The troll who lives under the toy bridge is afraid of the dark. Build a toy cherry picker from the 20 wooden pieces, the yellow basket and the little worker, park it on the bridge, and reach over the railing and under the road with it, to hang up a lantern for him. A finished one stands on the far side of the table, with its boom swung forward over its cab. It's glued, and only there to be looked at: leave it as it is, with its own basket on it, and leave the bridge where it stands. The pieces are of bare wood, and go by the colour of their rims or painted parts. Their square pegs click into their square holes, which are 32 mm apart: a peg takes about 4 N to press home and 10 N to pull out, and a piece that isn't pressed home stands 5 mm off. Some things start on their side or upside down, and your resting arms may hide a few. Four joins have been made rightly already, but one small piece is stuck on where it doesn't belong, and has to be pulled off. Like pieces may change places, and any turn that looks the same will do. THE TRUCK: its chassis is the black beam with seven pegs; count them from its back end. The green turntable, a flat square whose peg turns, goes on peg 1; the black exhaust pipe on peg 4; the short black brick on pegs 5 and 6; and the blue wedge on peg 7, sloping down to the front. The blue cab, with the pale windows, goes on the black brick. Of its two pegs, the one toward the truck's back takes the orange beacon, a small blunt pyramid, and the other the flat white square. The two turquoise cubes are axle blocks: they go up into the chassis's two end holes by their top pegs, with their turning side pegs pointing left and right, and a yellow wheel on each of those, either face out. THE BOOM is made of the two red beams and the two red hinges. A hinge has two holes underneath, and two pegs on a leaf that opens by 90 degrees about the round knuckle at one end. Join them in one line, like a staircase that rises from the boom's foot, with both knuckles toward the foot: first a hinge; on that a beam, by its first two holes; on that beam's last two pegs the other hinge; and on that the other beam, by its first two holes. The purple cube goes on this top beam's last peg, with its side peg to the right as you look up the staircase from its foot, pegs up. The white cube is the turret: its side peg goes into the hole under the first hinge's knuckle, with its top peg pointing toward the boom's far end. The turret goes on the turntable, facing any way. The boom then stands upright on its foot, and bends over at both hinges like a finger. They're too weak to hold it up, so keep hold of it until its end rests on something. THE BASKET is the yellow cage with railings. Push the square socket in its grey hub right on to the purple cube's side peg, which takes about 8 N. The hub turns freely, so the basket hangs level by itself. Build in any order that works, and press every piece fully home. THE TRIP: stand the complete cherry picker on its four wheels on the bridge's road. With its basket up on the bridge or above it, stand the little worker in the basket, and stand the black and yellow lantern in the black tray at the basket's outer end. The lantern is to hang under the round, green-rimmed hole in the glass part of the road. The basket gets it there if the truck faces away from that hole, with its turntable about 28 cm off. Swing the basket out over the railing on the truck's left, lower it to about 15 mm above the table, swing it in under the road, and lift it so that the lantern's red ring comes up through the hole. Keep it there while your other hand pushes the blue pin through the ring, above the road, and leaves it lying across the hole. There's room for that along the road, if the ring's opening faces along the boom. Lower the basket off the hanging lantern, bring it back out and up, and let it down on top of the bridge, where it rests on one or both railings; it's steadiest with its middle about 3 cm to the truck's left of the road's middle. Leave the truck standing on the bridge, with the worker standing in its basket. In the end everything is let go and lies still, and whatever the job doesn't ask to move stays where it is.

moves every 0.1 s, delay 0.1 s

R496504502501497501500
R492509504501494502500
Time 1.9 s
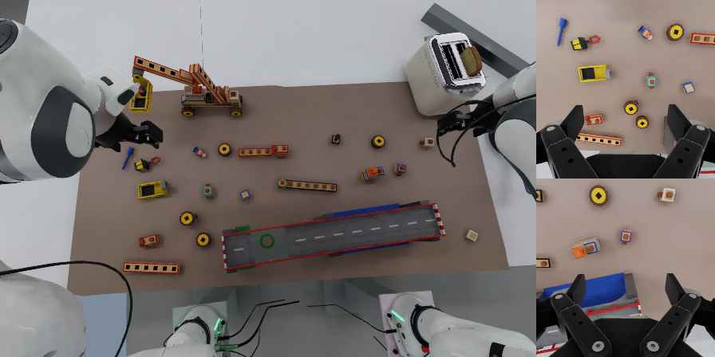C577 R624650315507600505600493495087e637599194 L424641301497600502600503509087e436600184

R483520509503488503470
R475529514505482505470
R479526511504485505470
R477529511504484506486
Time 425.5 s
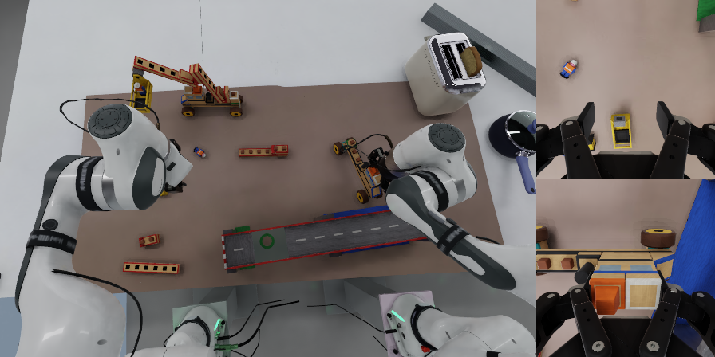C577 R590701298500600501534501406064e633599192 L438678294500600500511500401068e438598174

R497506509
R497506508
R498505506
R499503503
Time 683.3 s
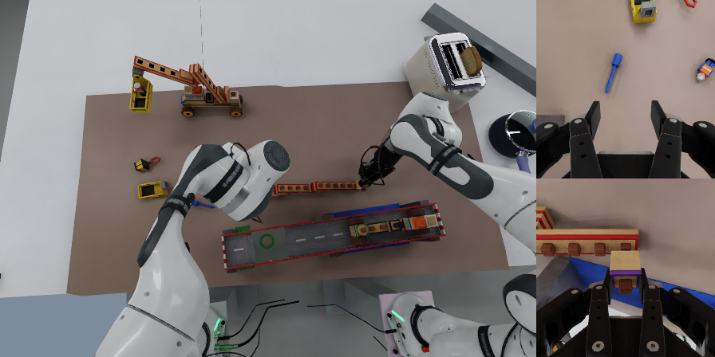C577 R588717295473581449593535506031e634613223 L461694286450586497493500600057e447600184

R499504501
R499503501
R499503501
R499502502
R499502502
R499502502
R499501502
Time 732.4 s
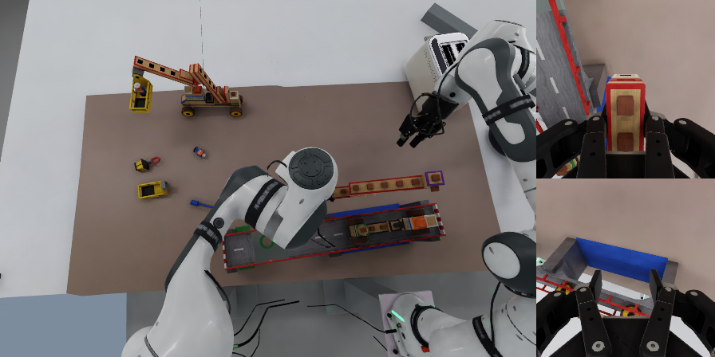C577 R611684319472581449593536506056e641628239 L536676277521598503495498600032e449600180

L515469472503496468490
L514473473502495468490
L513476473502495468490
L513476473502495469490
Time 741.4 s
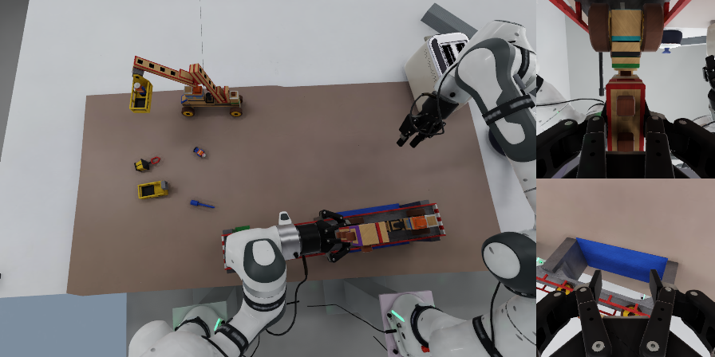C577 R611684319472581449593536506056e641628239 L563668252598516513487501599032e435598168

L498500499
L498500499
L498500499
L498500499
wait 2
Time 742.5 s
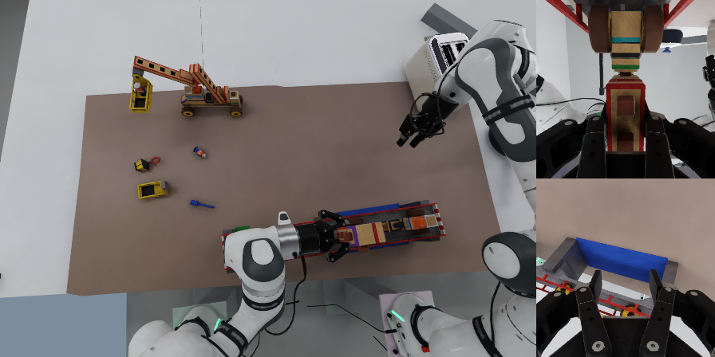C577 R611684319472581449593536506056e641628239 L563669252598515513487501599032e435598168

L498519499499499504490
L498522499499500505490
L498524499499500505490
L499526499499500506490
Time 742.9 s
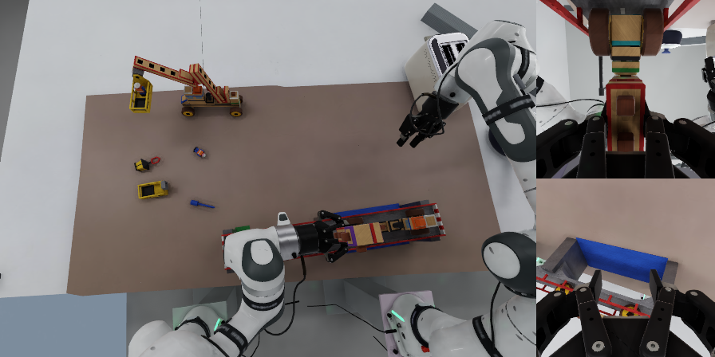C577 R611684319472581449593536506056e641628239 L563670252598515513486501599032e435598168

L499525499499500506490
L499527499499500507490
L498529499499500507490
L498529499499500507490
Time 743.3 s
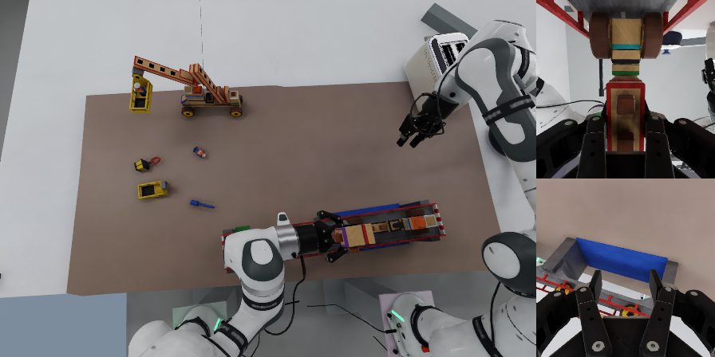C577 R611684319472581449593536506056e641628239 L562670252598515513486501599032e435598169

L498528499499500507490
L498528499499500507490
L498528499499500507490
L499521500499500505490
L500513500500500503490
L501507500500500502490
L501501500500500500490
hold
L501501500
L501502500
L501502500
L501502500
L501502500
L501502500
L501502500
L501502500
L501502500
L501502500
L501502500
L501502500
L501502500
L501502500
L501502500
L501502500
L501502500
L501502500
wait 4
R498497497502499502500
R495494495504499504500
R489486487509498509500
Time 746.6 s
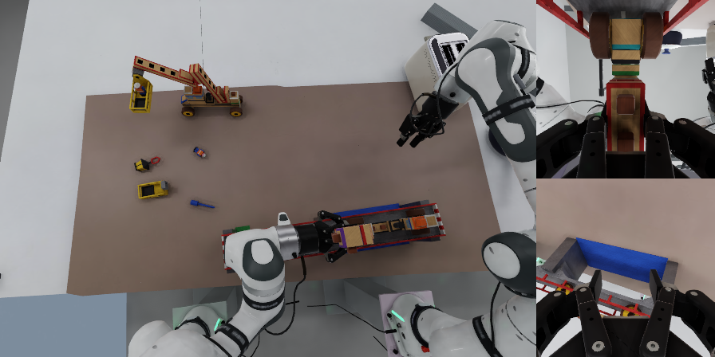C577 R611684320472582449593536507056e641627238 L563670252598515513486501599032e436598169

R482479478513497514500
R478472468515496518500
R478468460517496520500
R477469456517496521500
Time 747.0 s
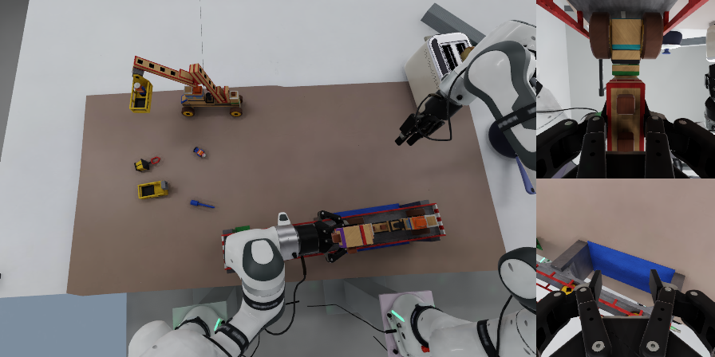C577 R606678319464584459588545516056e641618229 L563670252598515513486501599032e436598169

R477472455518497522500
R476475455518497521500
R476477457519497521500
R476477459519497521500
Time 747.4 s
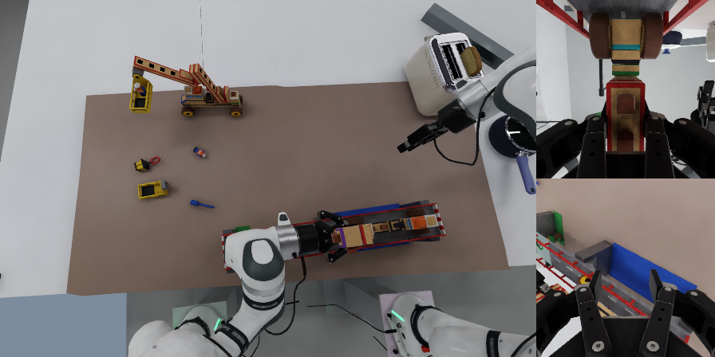C577 R598667309448581472575559530056e641605210 L563670252598515513486501599032e436598169

R476476460519497521500
R476476462519498521500
R477476463519498520500
R478476464520498520500
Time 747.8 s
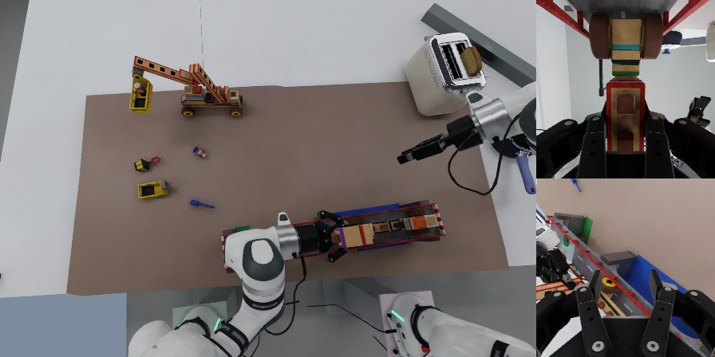C577 R590658300433572483559567545056e639599193 L563670252598515513486501599032e436598169

R478475465520498520500
R479474465520499521500
R479473466520499521500
R478473466520499520500
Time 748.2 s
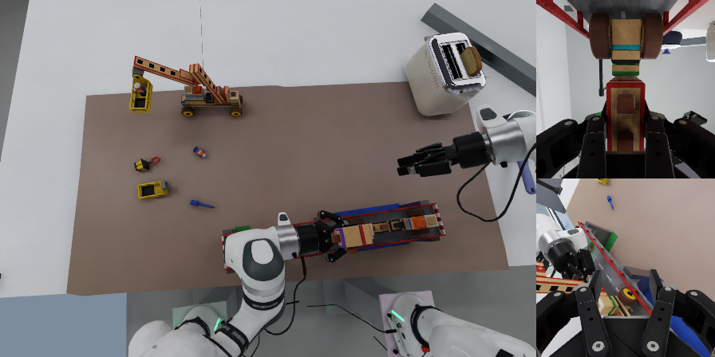C577 R583648291419558492543567561056e637597178 L563670252598515513486501599032e436598169

R477473466520499520500
R476473466520498520500
R476473466520498520500
R477472467519499521500
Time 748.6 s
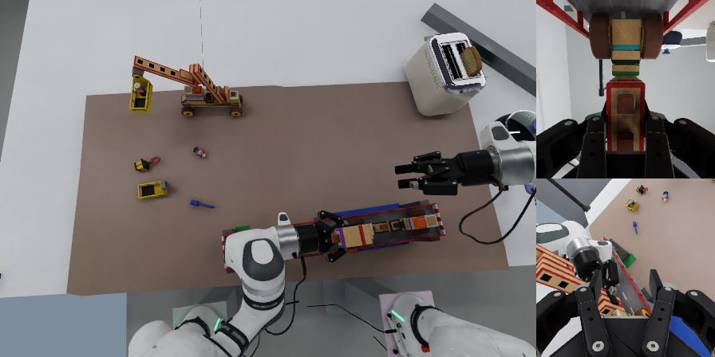C577 R576639282409541498526561575056e636597165 L563670252598515513486501599032e436598169

R477472467519499521500
R477471467519499521500
R477471466519498521500
R478471465519498521500
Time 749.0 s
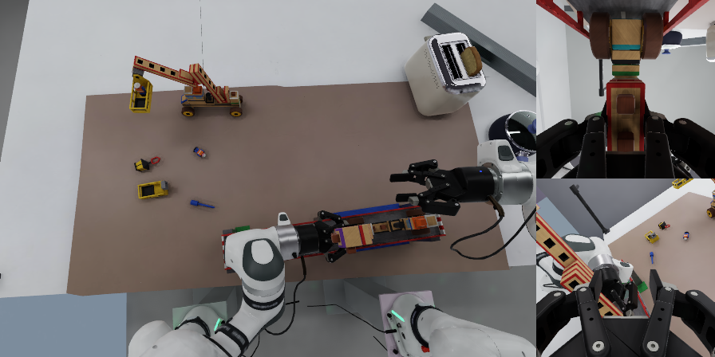C577 R568630274402522500511549586056e636599156 L563670252598515513486501599032e436598169

R478472465519498521500
R479475464519497521500
R480479464518497521500
R481483465517497521500
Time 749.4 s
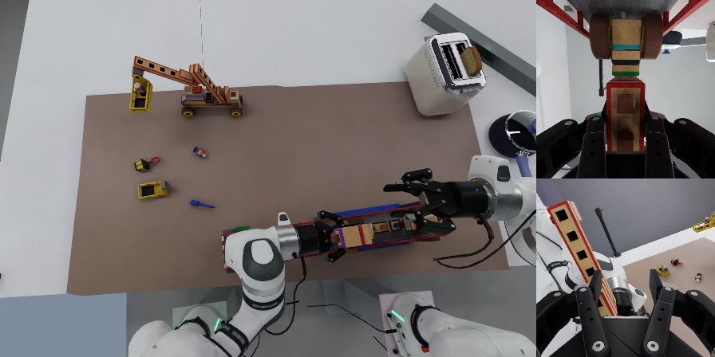C577 R561622266400501499499532595056e638601149 L563670252598515513486501599032e436598169

R484486469516497519500
R487489474513498516500
R490490478511499513500
R493491482508500511500
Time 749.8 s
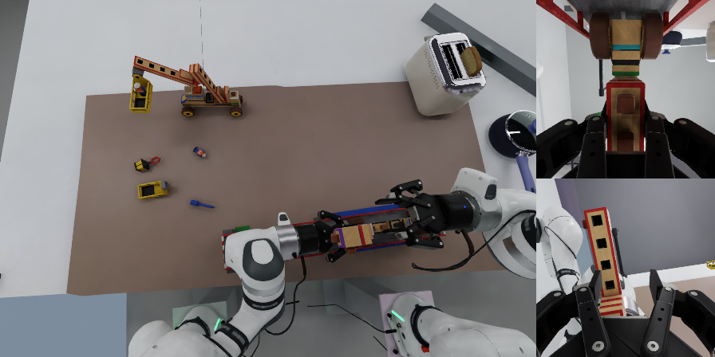C577 R555618258401485493491515598056e640601147 L563670252598515513486501599032e436598169

R494492484507500510500
R495493485506500509500
R495494486505500508500
R496495489504500506500
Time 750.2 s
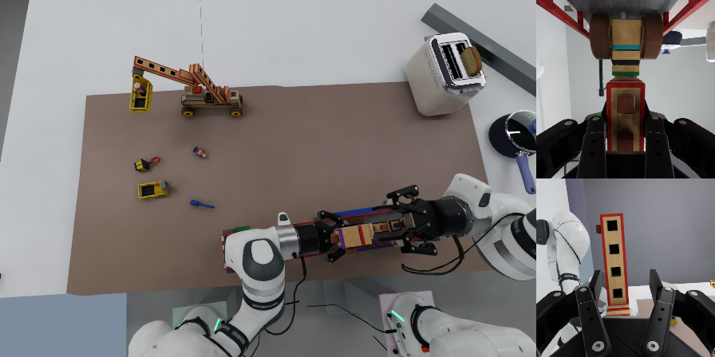C577 R553617255403477490489507599056e641601148 L563670252598515513486501599032e436598169

R496495490504500506500
R496496490504500507500
R496497491503500506500
R497499493502500505500
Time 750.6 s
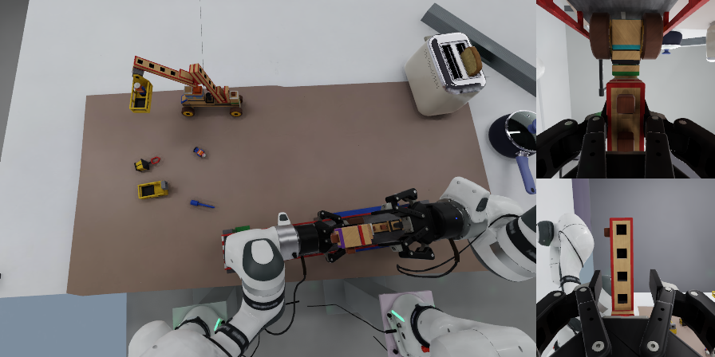C577 R552616252404474488488502599056e641601148 L563670252598515513486501599032e436598169

R498499496501500504500
R498498498500501503500
R499498499
R498499499
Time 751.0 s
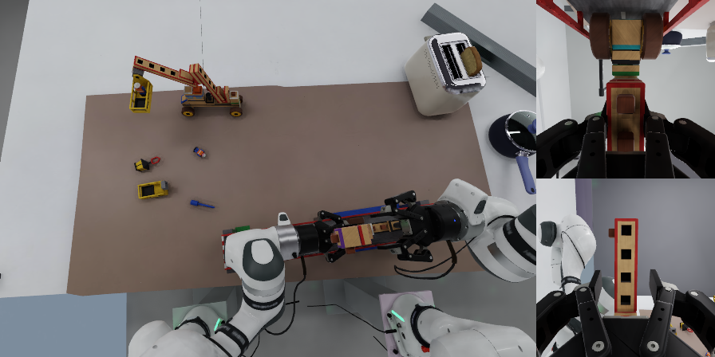C577 R551616251405472488487500599056e642601148 L563670252598515513486501599032e436598169

R498500498
R499500498
R500500498
R501499498
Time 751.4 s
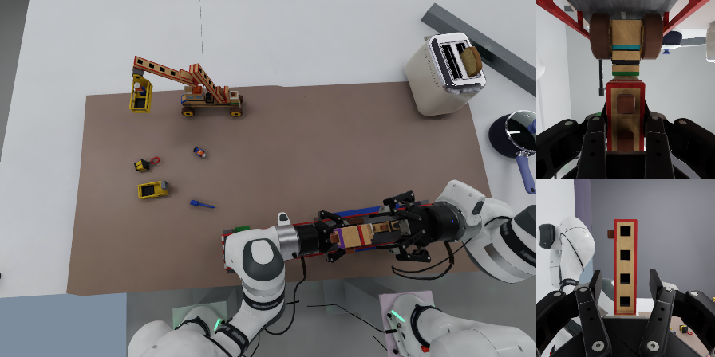C577 R551616251405470488488500599056e641601147 L563670252598515513486501599032e436598169

R501499499
R501499499
R501499499
R501499499
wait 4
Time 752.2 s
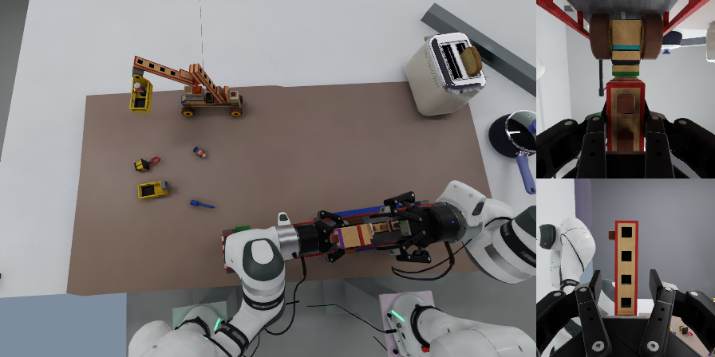C577 R551615251405470488488500599056e641601147 L563670252598515513486501599032e436598169

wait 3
R497500500
R493500500
R485498499500500499500
R478497499
R474496499
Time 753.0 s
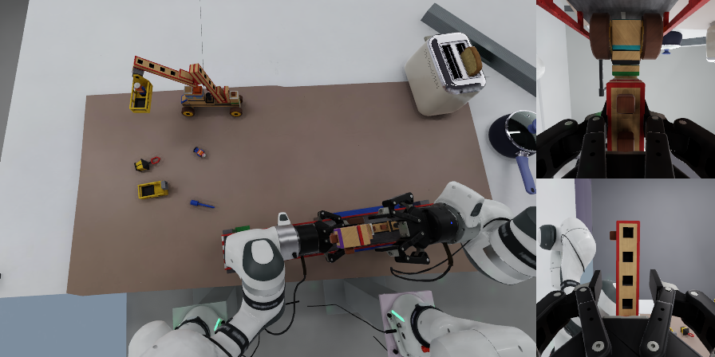C577 R550615250405470488488500599056e641601147 L563670252598515513486501599032e436598169

R474494500
R477492501
R482492502
R484493503
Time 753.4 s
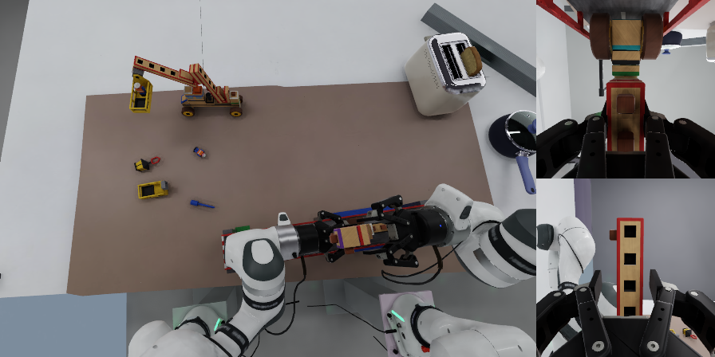C577 R544615249405470488488500599056e641602146 L563670252598515513486501599032e436598169

R485494503
R485494503
R484494503
R485494503
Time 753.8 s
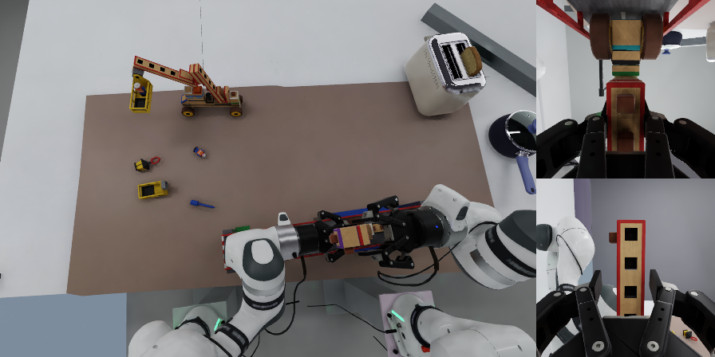C577 R541614249405470488488500599056e640602146 L563670252598515513486501599032e436598169

R486494504
R488495504
R490496505
R492496505
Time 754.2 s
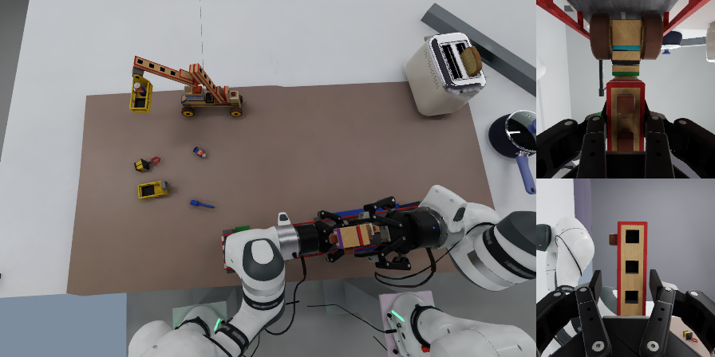C577 R539613248405471488488500599056e640602146 L563670252598515513486501599032e436598169

R492497505
R492497505
R492497505
R493497505
R495498505
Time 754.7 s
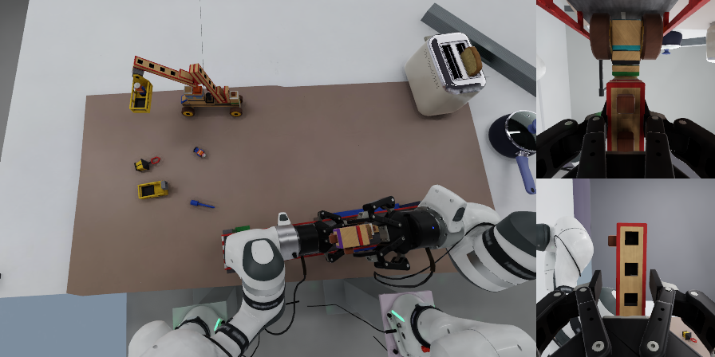C577 R538613248405471489488499599056e641602146 L563670252598515513486501599032e436598169

R496500505
R498501505
R498502504
R499501502
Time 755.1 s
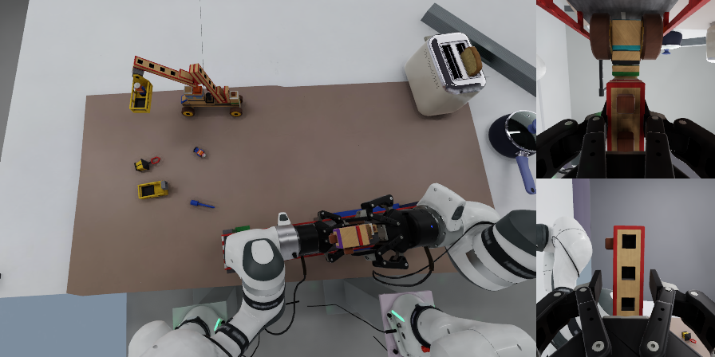C577 R537612249405471489488500599056e641601147 L563670252598515513486501599032e436598169

hold
hold
R501499498
R502499498
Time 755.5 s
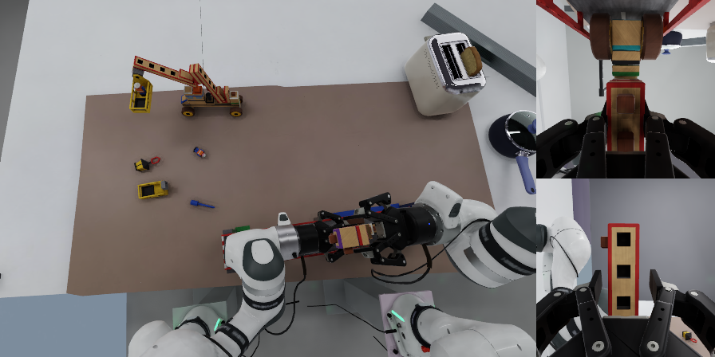C577 R537612250405471488488500599056e640601149 L563670252598515513486501599032e436598169

R502500498
R502500498
R502500498
R502500498
R502500498
R502500498
R502500498
R502500498
R502500499
R502500499500500499460
R502500499500500499460
R502500499500500499460
R501501499500500499460
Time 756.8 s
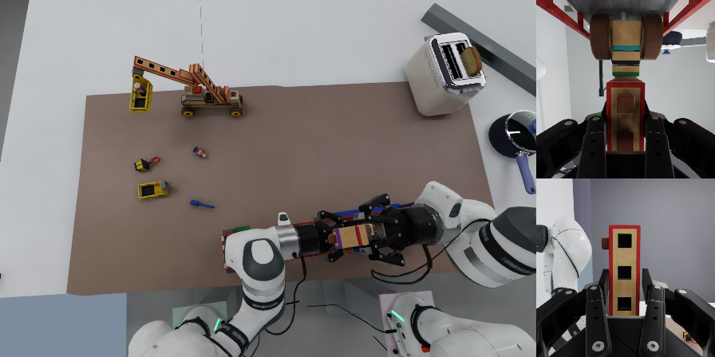C577 R537612250405471488488500599036e640601149 L563670252598515513486501599032e436598169

R501501499500500499468
R501501499500500499468
R501501499500500499468
hold
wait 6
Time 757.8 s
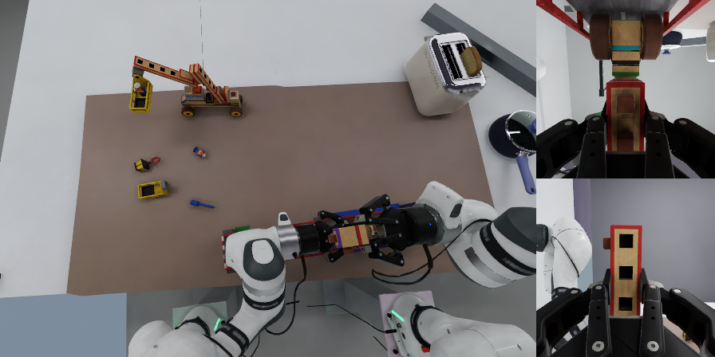C577 R537612250405471488488500599032e641601149 L563670252598515513486501599032e436598169

hold
L499500500500500501524
L498500500500500501524
L498500500500500501524
L499498500500500500516
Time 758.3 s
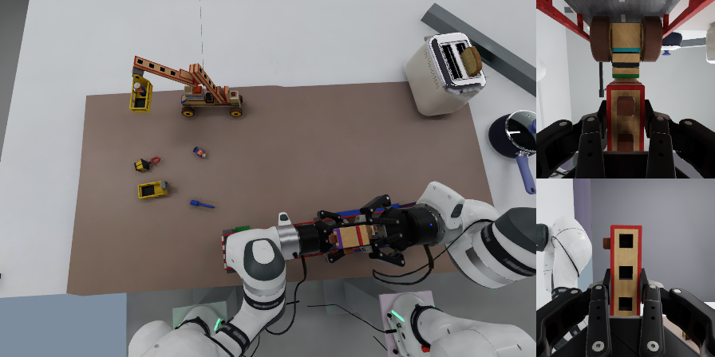C577 R537612249405471488488500599032e641601148 L563672252598516513486501599046e436598169

L498493501
L498490501
L498489501
L498490501
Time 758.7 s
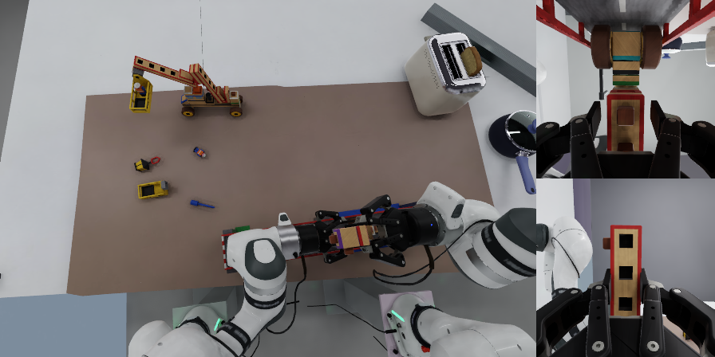C577 R537612249405472488488500599032e641601148 L563673252598517513486501599056e437598170

L498491500
L497493499
L496495499
L496496498
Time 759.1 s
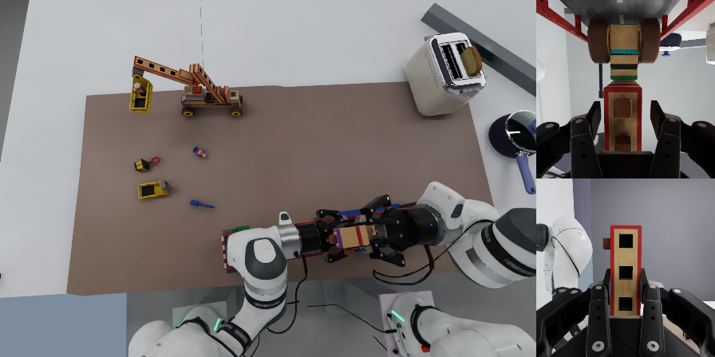C577 R537612249405472488488500599032e641601148 L564671253598516513486500599056e437598169

L497499498
L498501497
L498503497
L498503497
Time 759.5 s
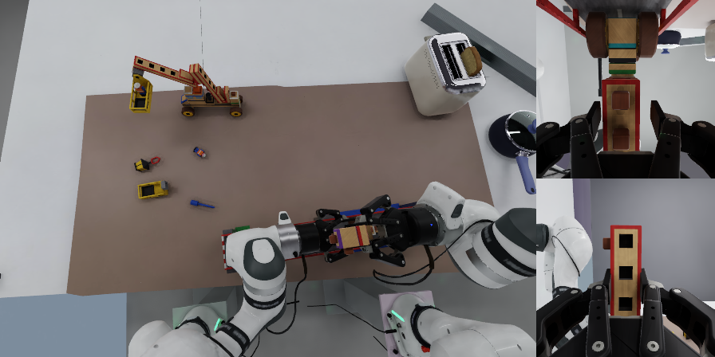C577 R537612249405472488488500599032e641601148 L563670253598516514486500599056e436598169

L499502497
hold
hold
hold
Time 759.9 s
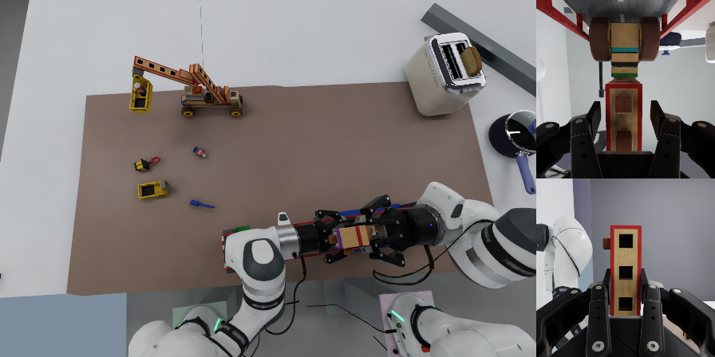C577 R537612249405472488488500599032e641601148 L563671252598516513486500599056e436598169

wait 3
R498500501501501499490 L495499499
R497501502501502498490 L489498498
R493502504501503495490 L474495497
R490501504501504493490 L461493495
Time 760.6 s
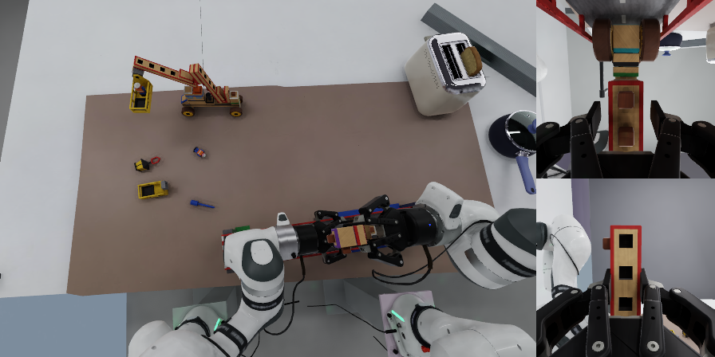C577 R537613250404473489489501599032e640601148 L562671252598517513487501599056e434598168

R492499503502504494490 L466492496
R490499503502504492490 L462489494
R488499505502505490490 L460488493
R490498504502504491490 L467491495
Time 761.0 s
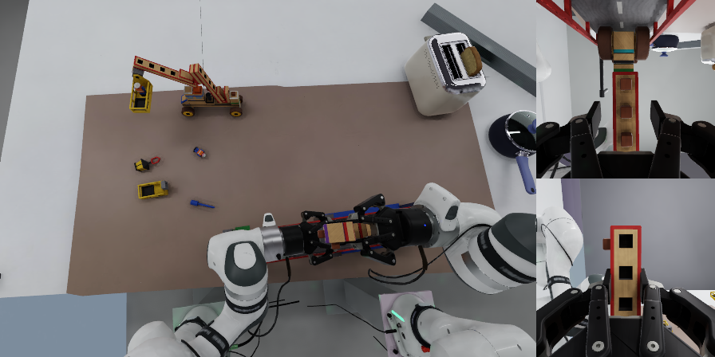C577 R534615251402479494494501600032e640602146 L552669251598517513486500599056e427598164

R490497504502504491490 L463493500500499500522
R490496505501504490490 L460495503500500502522
R491496506501504491490 L462497506500500502521
R491495506501504491490 L458499509500499502507
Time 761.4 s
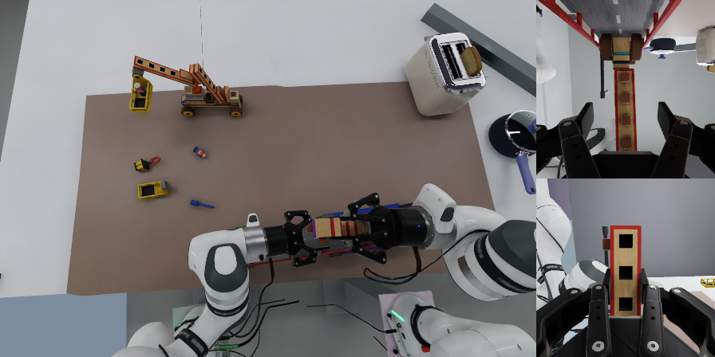C577 R530618253401488499499501600032e639602145 L541669251597520513487500599074e420600158

R491494506501504491490 L457503509499499502500
R491494506501504491490 L455506510499499503500
R493492505501503493490 L464504508
R493493505501503493490 L464504509500500502500
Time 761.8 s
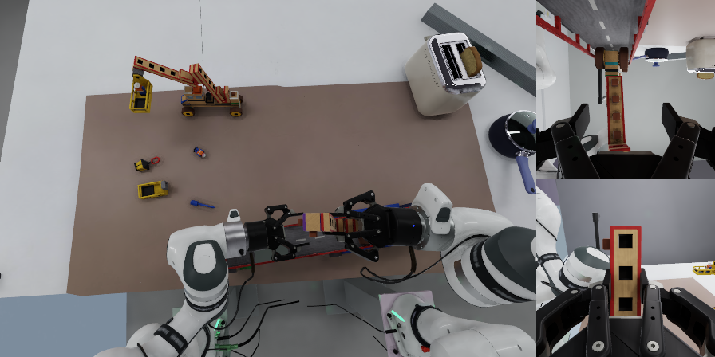C577 R527620256400497505505501600032e638603143 L528671255596525514486500599077e415601154

R493493506501503493490 L463505509499500503500
R492494507501504492490 L458507511499500503500
R493493505501503493490 L465504510
R493493506500503493490 L464505510500499502500
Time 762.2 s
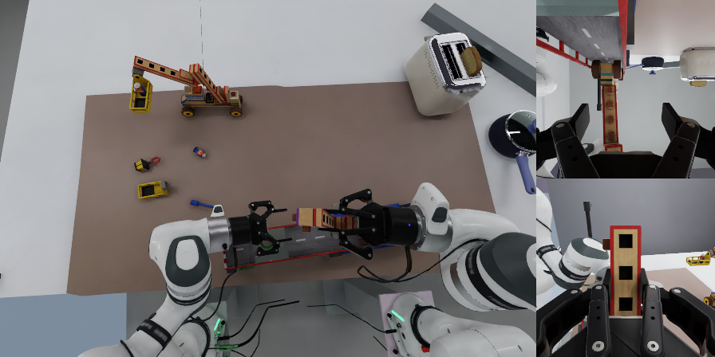C577 R526621258400504509509501600032e636603143 L517674258595529514486501599077e414602152

R493494507500503492490 L462506510500499503500
R492495508500504492490 L458507512499499504500
R492494506500503493490 L465503510
R492494507500503493490 L464503511500499502500
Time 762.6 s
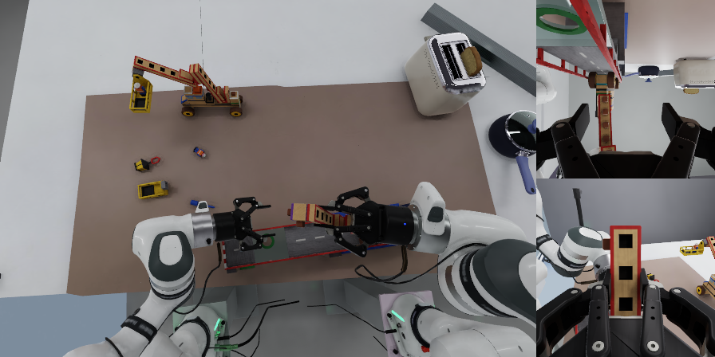C577 R524623260402511514514500599032e635603142 L505678261593534514485501599077e414602150

R492494508499503493490 L462504512500499503500
R491495510499504492490 L458505515500500504500
R492494509500503494490 L465503514
R491495510500503494490 L464504517499499503500
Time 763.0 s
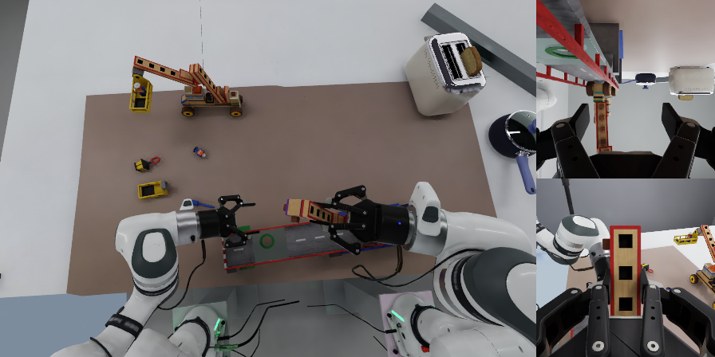C577 R522624262403519518518500598032e633604142 L494681263592538514485500599077e414603148

R491495511499503494490 L462507519499499504500
R490496513499503493490 L457511521499499505500
R490495511499502494490 L464510520499500504500
R489496512498502494490 L462513522498500505500
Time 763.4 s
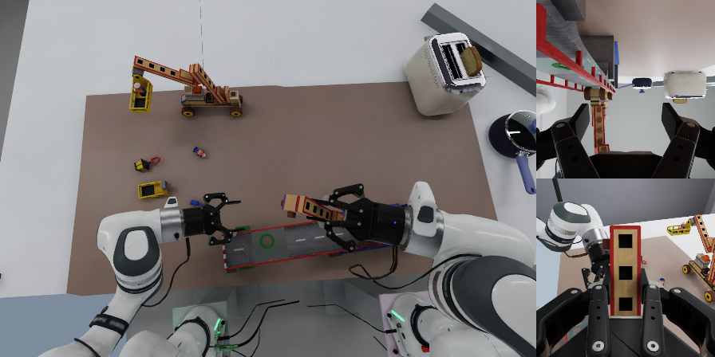C577 R521626264406525523523499597032e632604142 L483682265590540515484500599077e414603148

R489497514497502494490 L460516523498500506500
R488499516497503493490 L455519525498500507500
R488498514497502495490 L462517523498500506500
R488498515497502495490 L461518524499501506500
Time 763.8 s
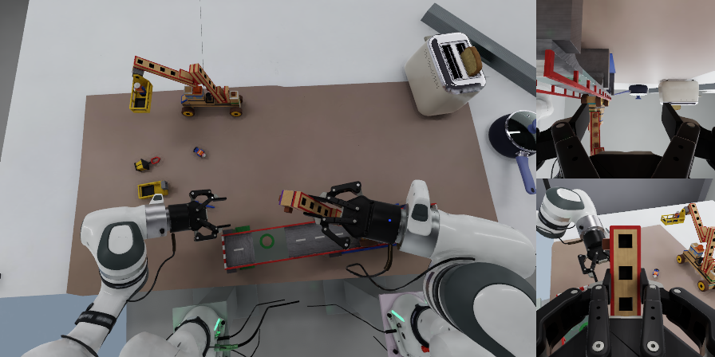C577 R521627266409532527528498596032e630604142 L472685268588544515483501598077e415602150

R488498515497502494490 L459519524499501506500
R488499516496503493490 L454521525500502507500
R488498514497502495490 L460518522500502506500
R489498515497502495490 L459519522500502506500
